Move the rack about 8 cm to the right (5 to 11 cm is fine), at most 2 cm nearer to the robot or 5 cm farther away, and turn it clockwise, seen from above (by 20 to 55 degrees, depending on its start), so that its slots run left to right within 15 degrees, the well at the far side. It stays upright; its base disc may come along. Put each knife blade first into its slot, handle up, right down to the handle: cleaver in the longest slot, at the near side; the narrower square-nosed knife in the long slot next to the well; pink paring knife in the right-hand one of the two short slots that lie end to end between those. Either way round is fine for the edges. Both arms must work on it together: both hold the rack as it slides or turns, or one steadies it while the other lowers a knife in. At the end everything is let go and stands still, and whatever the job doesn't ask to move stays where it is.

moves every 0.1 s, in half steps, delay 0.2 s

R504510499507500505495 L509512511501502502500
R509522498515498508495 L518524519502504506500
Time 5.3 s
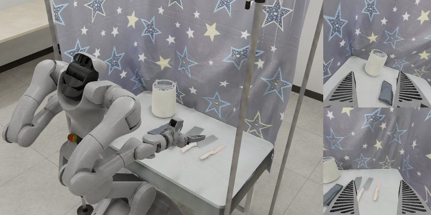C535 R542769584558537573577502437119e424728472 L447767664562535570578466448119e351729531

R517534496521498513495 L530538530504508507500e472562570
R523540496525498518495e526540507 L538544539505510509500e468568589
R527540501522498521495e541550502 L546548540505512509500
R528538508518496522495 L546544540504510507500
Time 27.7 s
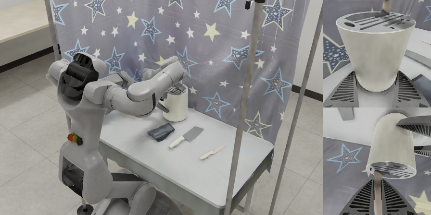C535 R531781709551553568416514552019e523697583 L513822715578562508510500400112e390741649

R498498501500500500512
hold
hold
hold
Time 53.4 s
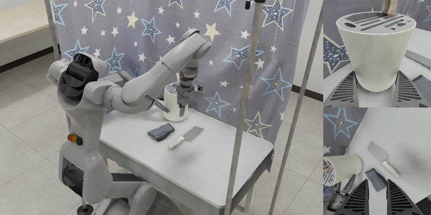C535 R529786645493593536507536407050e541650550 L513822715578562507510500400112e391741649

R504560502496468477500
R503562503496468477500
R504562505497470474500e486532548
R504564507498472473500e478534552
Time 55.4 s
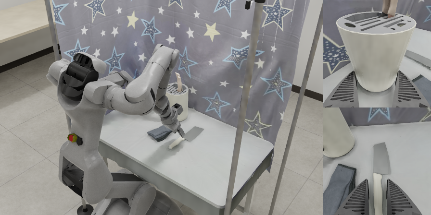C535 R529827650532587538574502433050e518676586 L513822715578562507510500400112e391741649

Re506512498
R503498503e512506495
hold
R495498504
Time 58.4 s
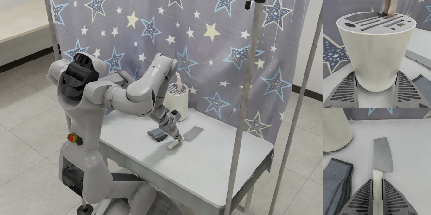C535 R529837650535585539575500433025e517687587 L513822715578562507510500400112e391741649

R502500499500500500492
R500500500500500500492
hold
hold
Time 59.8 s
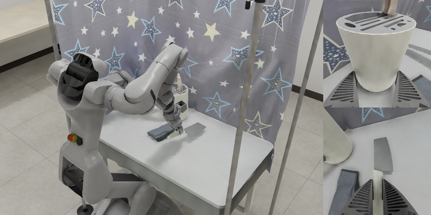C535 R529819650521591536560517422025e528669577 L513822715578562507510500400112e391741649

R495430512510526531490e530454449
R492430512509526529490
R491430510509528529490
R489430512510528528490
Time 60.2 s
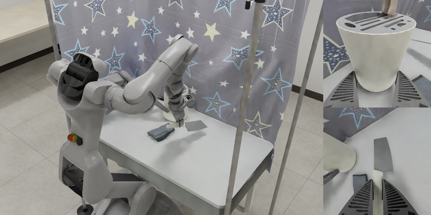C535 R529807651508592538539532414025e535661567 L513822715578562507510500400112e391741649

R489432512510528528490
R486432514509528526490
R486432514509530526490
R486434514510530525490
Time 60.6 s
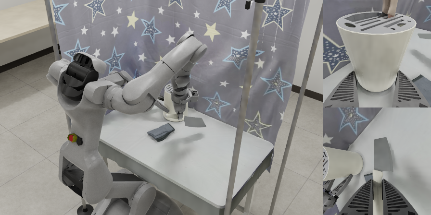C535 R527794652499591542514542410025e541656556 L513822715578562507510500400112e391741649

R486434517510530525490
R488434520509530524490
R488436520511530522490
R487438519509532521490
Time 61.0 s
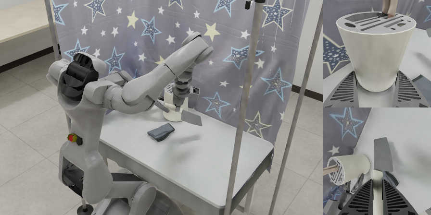C535 R524782655493587548487547413025e544654548 L513822715578562507510500400112e391741649

R487438521509532521490
R488440523511532519490e511504473
R488442523511532519490e511508475
R488446520509532521490
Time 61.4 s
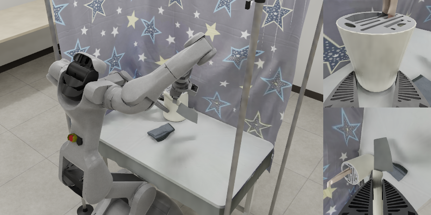C535 R521770659492582556460549422025e546653542 L513822715578562507510500400112e391741649

R487448521509532521490
R488448523511532519490
R489450525510532518490
R488450526510532518490
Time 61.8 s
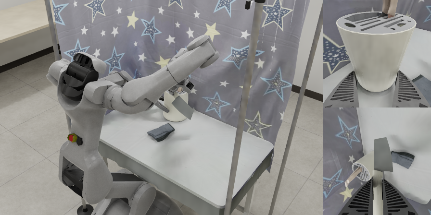C535 R519760663494577563436546438025e547654539 L513822715578562507510500400112e391741649

R489452527513532518490
R489458527513530518490
R486462527511530519490
R486462533511532519490
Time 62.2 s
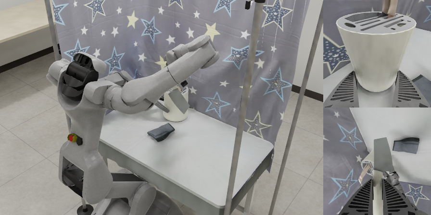C535 R518751668501572570418541459025e547654540 L513822715578562507510500400112e391741649

R487464534513530518490
R489466537514530517490e504524523
R491468539515532518490e503526529
R491476539514532520490
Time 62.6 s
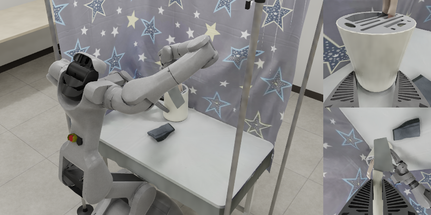C535 R516743675509566575407532483025e547656543 L513822715578562507510500400112e391741649

R492474543514532517490
R496474548516532516490
R497478549516532516490
R498482554516532516490
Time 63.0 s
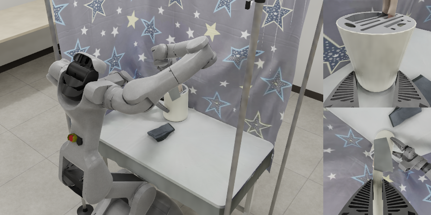C535 R517737683520559578403521509025e546661551 L513822715578562507510500400112e391741649

R499486558516532516490
R504492561514532514490e469544570
R507494562513532513490
R502502540508520509490
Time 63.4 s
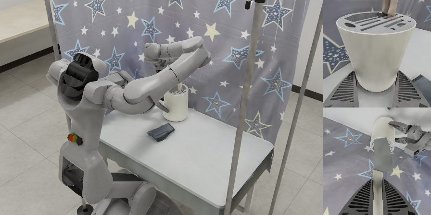C535 R519733694534553578406510534025e541666562 L513822715578562507510500400112e391741649

R498506533504514507490
R504506533502514509490
R503504534502512509490e470498533
R502504527501510507490e472492526
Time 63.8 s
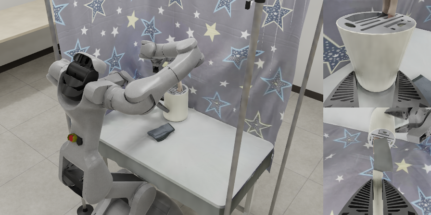C535 R521734702541552575411504546025e536670571 L513822715578562507510500400112e391741649

R502496524501508504490
R501496517500506503490
R498502510
R495508507500502503490
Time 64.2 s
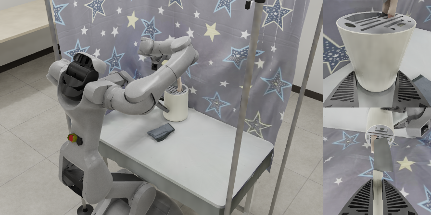C535 R523735706544554572414501552025e532671575 L513822715578562507510500400112e391741649

R497512505
R497512505501502504490e488490507
R499510506501504504490e486486509
R501498510
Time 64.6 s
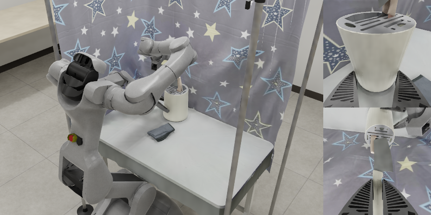C535 R523738706544555571415500553025e530671576 L513822715578562507510500400112e391741649

R498496507
hold
hold
hold
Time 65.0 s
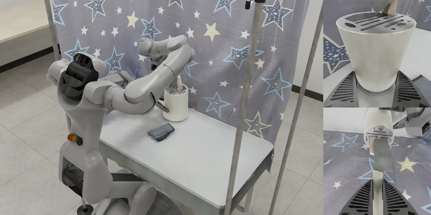C535 R523738707545555571416499554024e529670577 L513822715578562507510500400112e391741649

R498504501
R498508504
R500508503500500503490
R498510501
R500512500
R500514500e496494501
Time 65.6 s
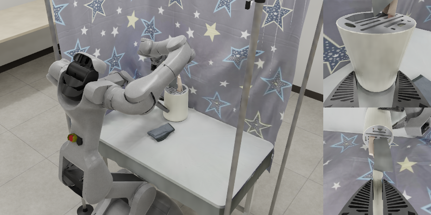C535 R523739708544555571416499554024e529671577 L513822715578562507510500400112e391741649

R500512500e496492501
R497504503
R498508501
R498512501
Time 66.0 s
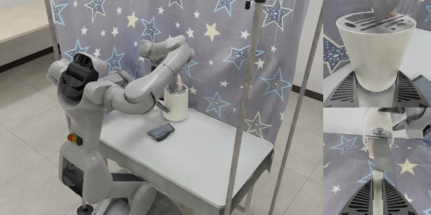C535 R523742708544555571416498554024e529671578 L513822715578562507510500400112e391741649

R498512501
R498506501
hold
hold
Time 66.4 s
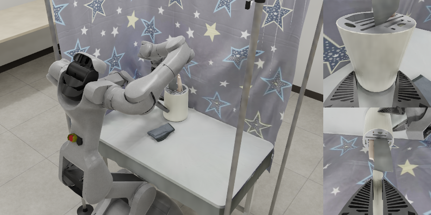C535 R523743708544555570416498554024e529672578 L513822715578562507510500400112e391741649

hold
R500526500
R502552499
R500572497499500498490
R497574497497498497490
R499558498
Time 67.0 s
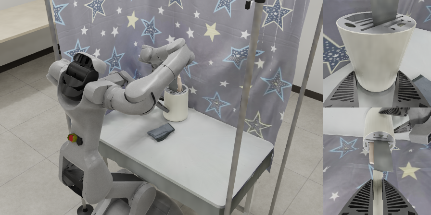C535 R524752707545555571416499554024e529676579 L513822715578562507510500400112e391741649

R499556498495500497490
R502564499494500492490
R499558498494500492490
R499552496495500494490
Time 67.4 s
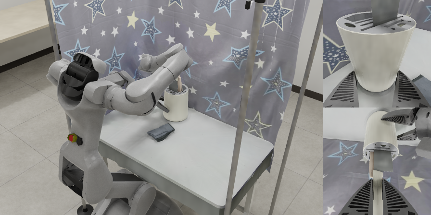C535 R524764707546555569416503554024e527682581 L513822715578562507510500400112e391741649

R500544497496500495490
R502542496495500497490
R502532499
R499524498497500497490
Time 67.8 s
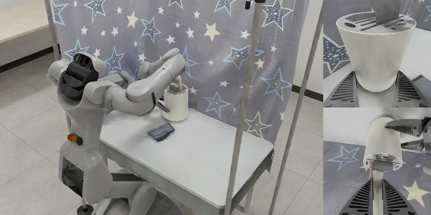C535 R524773707548556567416508554024e524688583 L513822715578562507510500400112e391741649

R499520498
R500518500497500497490
R502516499
R500514497
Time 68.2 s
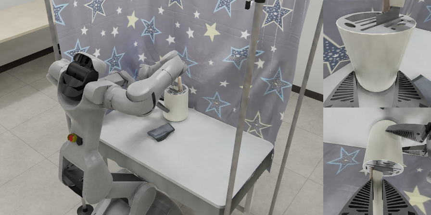C535 R524777707549556567416510554024e522691584 L513822715578562507510500400112e391741649

R502514499497500497490
R503512500
R500512497
R500508497
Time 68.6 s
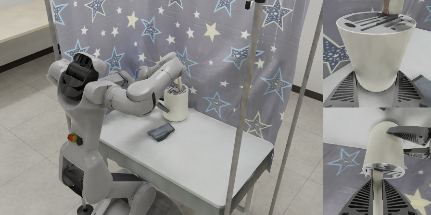C535 R524780707550556566416511554024e521692585 L513822715578562507510500400112e391741649

hold
hold
hold
hold
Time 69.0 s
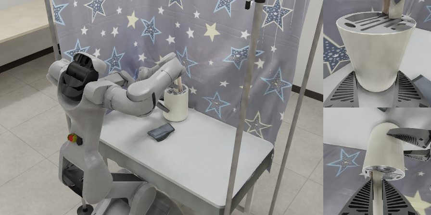C535 R524781706550556566416511553024e521693585 L513822715578562507510500400112e391741649

R502500499499500498532 L500500500500500500514
R502502499499500498532 L500500500500500500508
R500502500500500500521 L500500500500500500506
hold
hold
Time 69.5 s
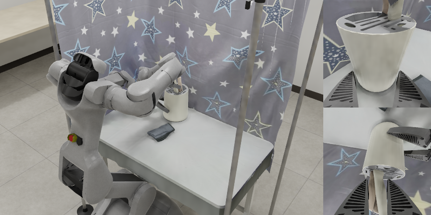C535 R524781706550556566416512553054e521693585 L513822715578562507510500400118e391741649

hold
hold
R490488485 L483488498
R480474473 L465476498
R477456472 L459474498
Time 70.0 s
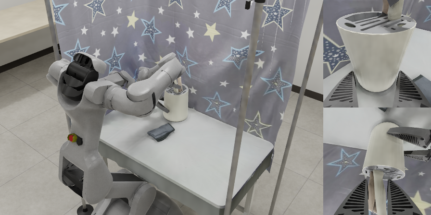C535 R524781705550557565416512553054e522692585 L513821715578562507510500400118e389741649

R478450479 L465482495
R482456484 L472484495
R487468490 L479488497
R491472492e496464501 L490494498
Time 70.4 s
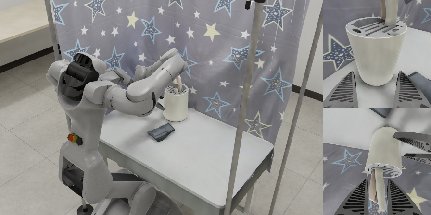C535 R520774700550556566416513553054e523686584 L506817714578562508510500400118e383741648

R491474492e491462502
R492474496
R492480496
R496486495
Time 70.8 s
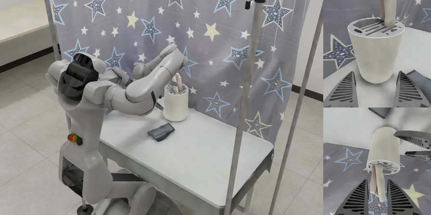C535 R518770698550556566416512553054e523681583 L505816714578563508510500400118e381741647

R496486495
R495484497e491472502
R492482496e488470502
R494484499
